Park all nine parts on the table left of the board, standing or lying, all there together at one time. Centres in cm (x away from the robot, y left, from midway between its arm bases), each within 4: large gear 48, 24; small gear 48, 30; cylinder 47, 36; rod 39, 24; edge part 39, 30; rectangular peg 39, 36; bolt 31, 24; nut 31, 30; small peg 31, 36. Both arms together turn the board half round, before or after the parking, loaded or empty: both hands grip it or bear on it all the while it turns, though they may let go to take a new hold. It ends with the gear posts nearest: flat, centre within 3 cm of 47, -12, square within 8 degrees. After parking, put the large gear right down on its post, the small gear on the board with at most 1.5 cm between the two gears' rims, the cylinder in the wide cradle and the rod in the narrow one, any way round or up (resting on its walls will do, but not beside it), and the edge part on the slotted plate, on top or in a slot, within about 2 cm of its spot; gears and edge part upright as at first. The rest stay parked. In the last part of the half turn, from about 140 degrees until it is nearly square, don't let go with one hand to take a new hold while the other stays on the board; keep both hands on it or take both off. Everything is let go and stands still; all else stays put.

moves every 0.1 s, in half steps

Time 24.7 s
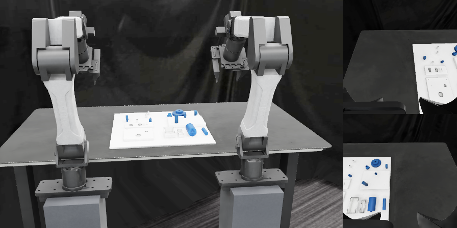C519 R553572551496569573600498507073 L424570538491569572599502511074

L505498528508496497460
L509498553514490495460
L528526586509486493470
L544562608499482494491
L557592617489482493509
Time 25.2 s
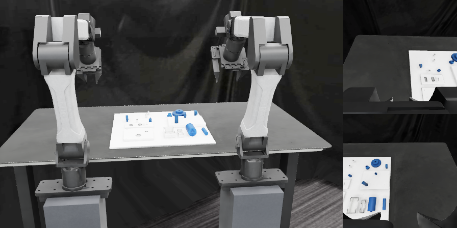C519 R553572551496569573600498507073 L431574550492567574599499512031

L558604613485480493500
L555606599482480496500
L552606590478480498500
L554606589478480500500
L554610589478480500500
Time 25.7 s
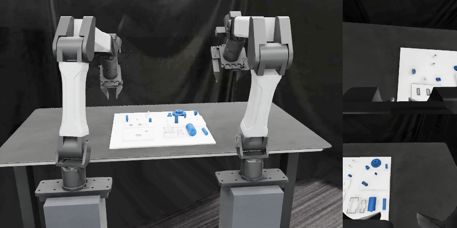C519 R553572551496569573600498507073 L445593571490576564598498518029

L554614585476482500500
L551618578474484500500
L535604553476488502500
L521590528478492502500
L502566498480494504500
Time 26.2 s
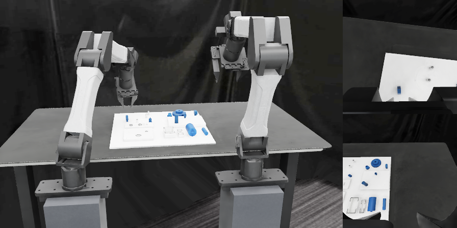C519 R553572551496568573600498507073 L455608589490580559598497521029

L493548487482494506500
L492540481484494505500
L492540479484494505500
L492544479484494505500
L492546477484494505500
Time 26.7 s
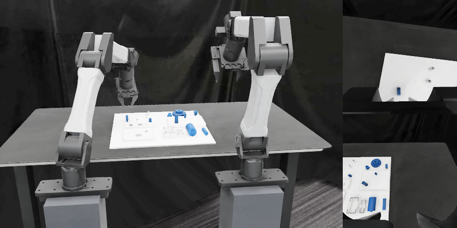C519 R553572551496568573600498507073 L455609589489581558597497522029

L492540481486496505500
L495530484490498503500
L497514490494498503500
L500504496
hold
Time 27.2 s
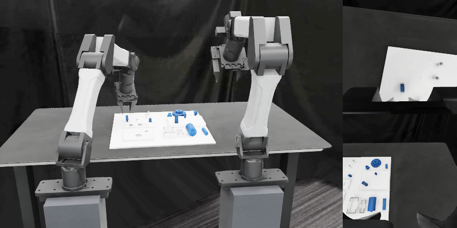C519 R553572551496568573600498507073 L454613586486584553597501524029

hold
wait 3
L498508518502502500500
L495514537
L496528541502502498500
L497536532498502496500
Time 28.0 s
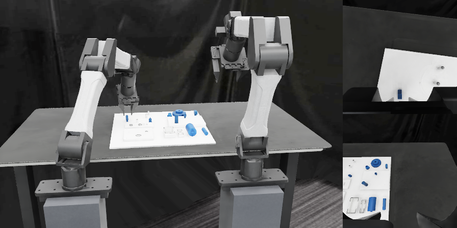C519 R553572551496568573600498507073 L455617590486584552597501524029

L497528514
L497518508498502496500
L497502506
L497496508
L497496508
L497494508
L497494508
L497494508
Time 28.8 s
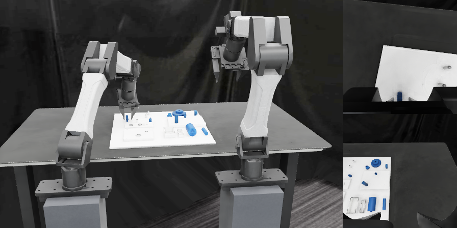C519 R553572551496568573600498507073 L455621590485585550597502524029

L497494508
L501496506
L502498504
L504500502
L504500502
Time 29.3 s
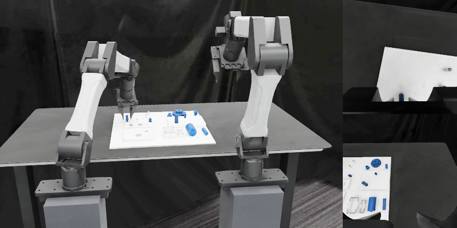C519 R553572551496568573600498507073 L454621591487585551597500525029

hold
hold
hold
L500500502500502502471
L500498502500500500471
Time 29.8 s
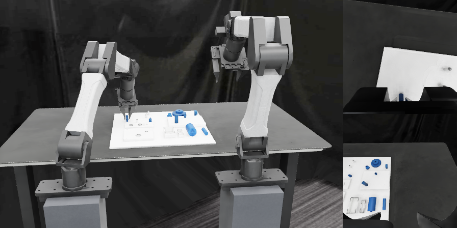C519 R553572551496568573600498507073 L454621591487585551597501524012

L502500502502500500484
L502500500500500500494
L502500500500500500494
L502500500500500500494
L501482506506500501494
L499462512512500503494
L493426515524500502494
L486390517534500503494
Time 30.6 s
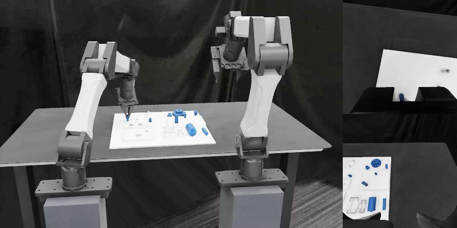C519 R553572551496568573600498507073 L454621592487584552597500523007

L453388488534498503494
L425392467532496503494
L395416445526492504494
L376442437518490504494
L375464429514492503494
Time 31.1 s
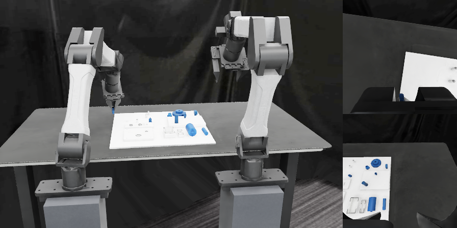C519 R553572551496568573600498507073 L438610582483577561596499527007

L384472422512494503494
L394470419512498503494
L397464423512498503494
L397464423514500505494
L394468421512500505494
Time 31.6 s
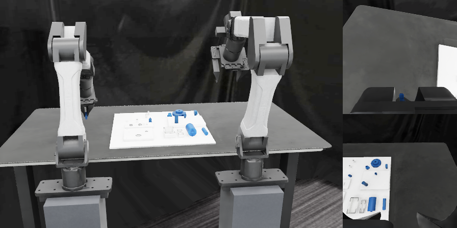C519 R553572551496568573600498507073 L414609564478577561594500534007

L398484411506498503494
L403496406500496502494
L431528422492496497494
L456556438483498493494
L484566461481502492494
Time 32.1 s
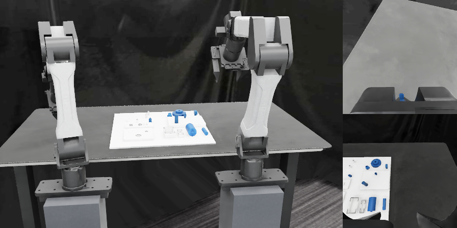C519 R553572551496568573600498507073 L396613550475579556592500540007

L502576474479502490494
L510566479481502492494
L507544483488500495494
L505520489494500497494
L503508492
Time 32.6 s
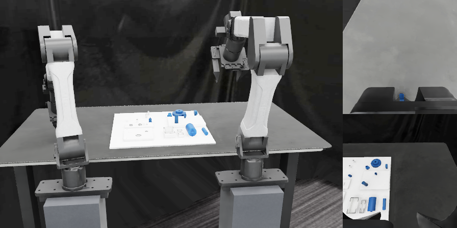C519 R553572551496568573600498507073 L396622548479585549592500539007

L503504492
L503502492
L503502492
L503502494
L503502492
L501502492
L501502492
L501502492
L501502492
L501502494
L501502494
L501502494498500500519
L501502494498500500519
L501502494498500500518
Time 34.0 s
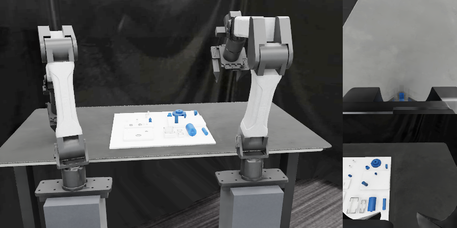C519 R553572551496568573600498507073 L397623548480585548592500539027

hold
L498496500
L498496502
L498478502504500504500
L498464502511500505500
L498448500513500507500
L498438500515500507500
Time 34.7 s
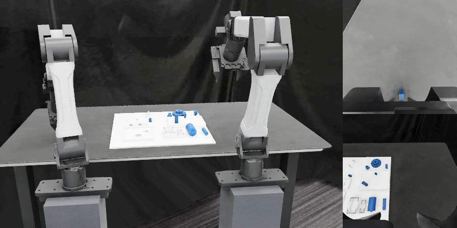C519 R553572551496568573600498507073 L397620547479584550592500539026

L502438504515500507500
L510442499511502505500
L547454514506510503506
L583462529504520502506
L619476551502530502505
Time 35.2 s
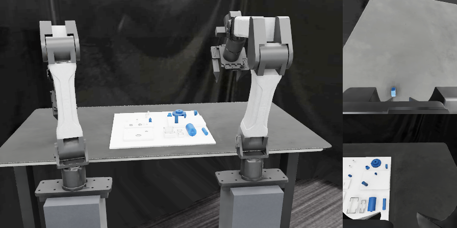C519 R553572551496568573600498507073 L405612549482581556595500532032

L635478566502534502500
L633476576504534502500
L630480585504532502500
L628494579500530500500
L631502572498530500500
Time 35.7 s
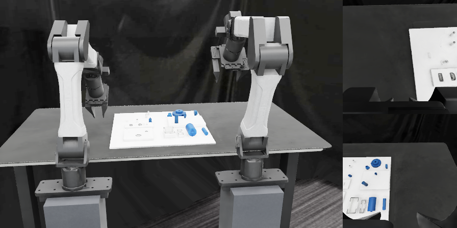C519 R553572551496568573600498507073 L434609562499580560600500503032

L633502568496530500500
L635500570498532500500
L635500570498534500500
L637502568496536500500
L635510566494534503500
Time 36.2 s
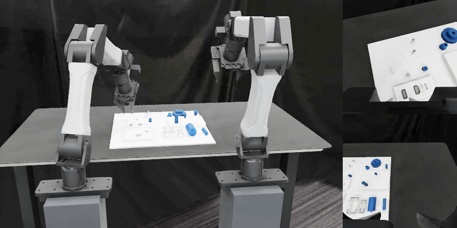C519 R553572551496568573600498507073 L460609575512581558598500480032

L634518564494532503500
L605528551494522501500
L574536537494514501500
L538532517494506501500
L515520511
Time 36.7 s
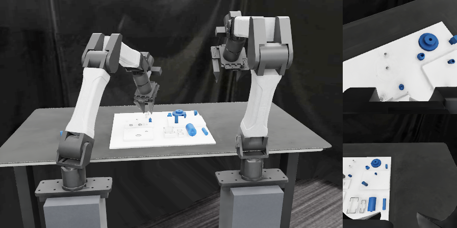C519 R553572551496568573600498507073 L477613583518582554595500468032

L509510509
L511504511
L511504513
L511504513
L511506511
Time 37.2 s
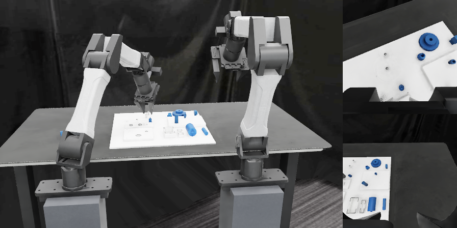C519 R553572551496568573600498507073 L477613584518582554595500468032

L507506505
L502506504
hold
hold
L502496502
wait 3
L508506517502502500500
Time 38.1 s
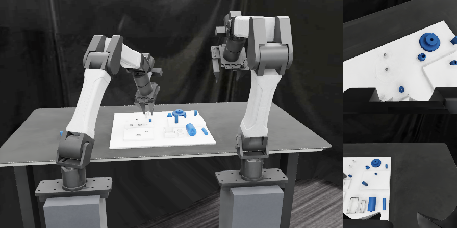C519 R553572551496568573600498507073 L478614585518582554595500468032

L513514533504502500500
L513534531500502500500
L507554515494502503500
L502552500492502503500
L499540494492500503500
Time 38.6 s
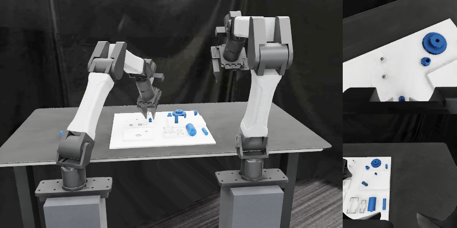C519 R553572551496568573600498507073 L479621589518584552595500467032

L500516496
L500504498
hold
hold
L500502500500500500468
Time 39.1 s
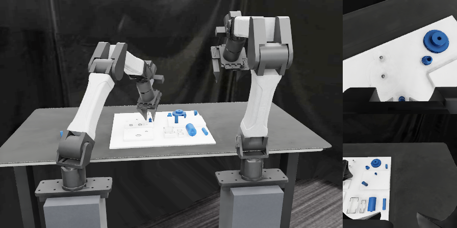C519 R553572551496568573600498507073 L479622588518584551595500467032

L500502500500500500468
L500502500500500500482
L500502500500500500491
L500502498500500500491
L500502500500500500491
L503482506506500499491
L503460512512500497491
L495422514523496492491
L488384517535492489491
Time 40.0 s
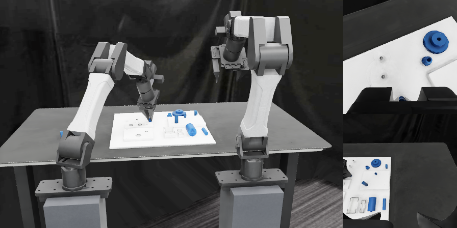C519 R553572551496568573600498507073 L479622589518584552595500467010

L451382490535480489491
L421386471535472489491
L389412452529462491491
L368440444524456494491
L364460438520454498491
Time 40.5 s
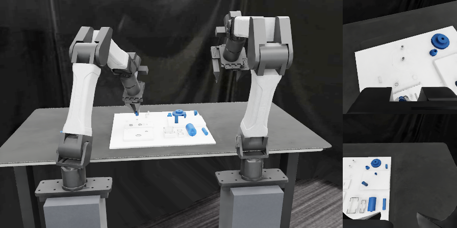C519 R553572551496568573600498507073 L464611576514577562598498481010

L367468432518456500491
L371466429518458500491
L371462429520458500491
L369466426518458502491
L368474418514458503491
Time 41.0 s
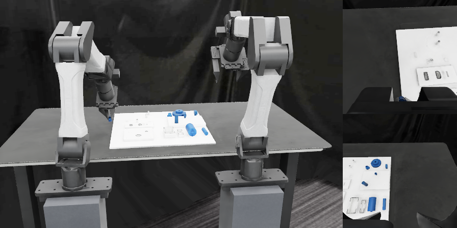C519 R553572551496568573600498507073 L439610558498576565600499504010

L372480413510458503491
L371486407508460503491
L375486409509460505491
L377488407509462505491
L381492410509464505491
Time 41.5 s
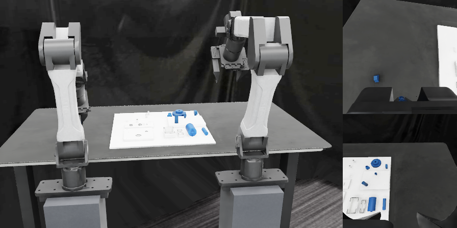C519 R553572551496568573600498507073 L414610540480575563595499531010

L383496410509468505491
L407524428496476502491
L435552446488484497491
L471566472481494494491
L492576483479500490491
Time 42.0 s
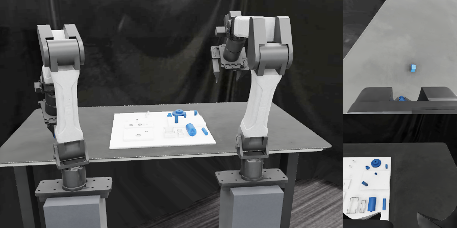C519 R553572551496568573600498507073 L398615529471578555588500547010

L501558490483502491491
L496534496491500495491
L492508503
L490498505
L492498503
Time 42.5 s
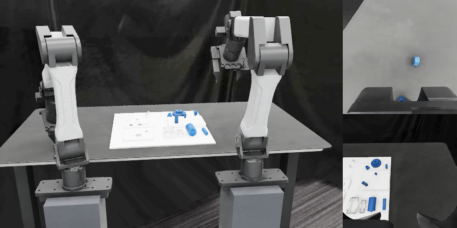C519 R553572551496568573600498507073 L399624527475585547588500547010

L492498503
L492498503
L492498503
L494498503
L494498501
L496498500
hold
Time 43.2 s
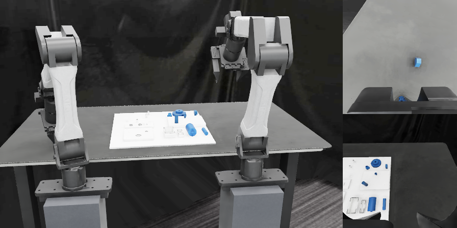C519 R553572551496568573600498507073 L398624527475584548588500547010

hold
hold
hold
R499504494500480500476 L502498500500500502520
R499506488500460502476 L502498500500500500520
R510510481498446500488 L500484500506500503518
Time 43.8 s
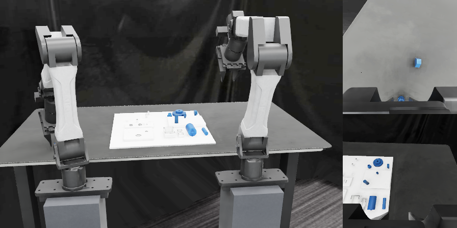C519 R554571551490568573599498515045 L398624527475584548588500547031

R518518474498438500509 L500468500511500507500
R519526468494436499500 L502456498513500509500
R518532460492434499500 L505448493515500509500
R516536456488436501500 L509452483509498505500
R516538458488436503500 L512460473
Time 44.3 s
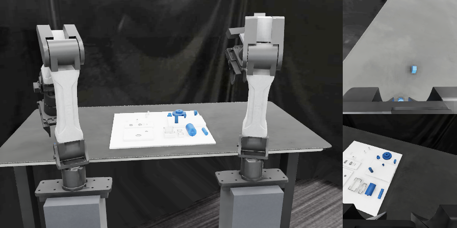C519 R563573547470568567590496544049 L397614529470577556588500547029

R519534464488438503500 L530456471498494500500
R521524470492440503500 L548446476498492500500
R524516480494454503500 L586452492502494502524
R525514488494466505500 L609462508504494502524
R511512489494478505500 L624478515504494500513
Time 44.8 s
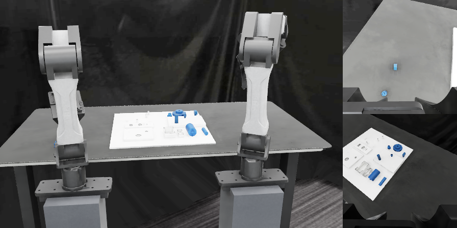C519 R571576545456570556576495565049 L413606531473574561591500540055

R499510490495486507500 L625492511500492500500
R491508489493490507500 L621494507500490500500
R491506493493494507500 L620492511502490502500
R495506494493496507500 L616494516502490502500
R496508496495496507500 L616496518500490502500
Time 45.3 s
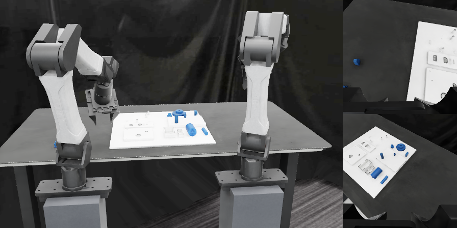C519 R571576544453570554573496568049 L443606535480574565595499531053

R496508496495498507500 L616496518500492502500
R498504496 L616494520502494502500
L616494518502494504500
L616496518500496504500
L618496517501496506500
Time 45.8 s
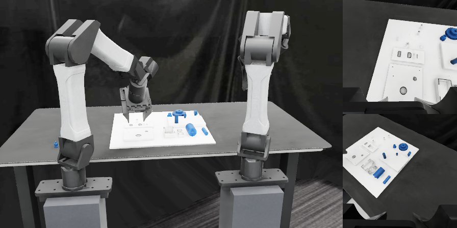C519 R571577543451570552572500569049 L469606540485573566597499524053

L616496516501498506500
L616498514501498506500
L614500514501500508500
L614502514499500508500
L614502514499502508500
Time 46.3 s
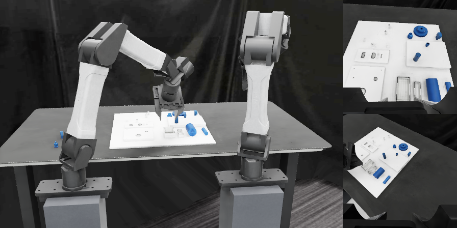C519 R571577543451570552572500569049 L498606546490572568599499516053

L612510512497502506500
L607518510495502507500
L577526509492498505500
L547532506490496505500
L508526495491494507500
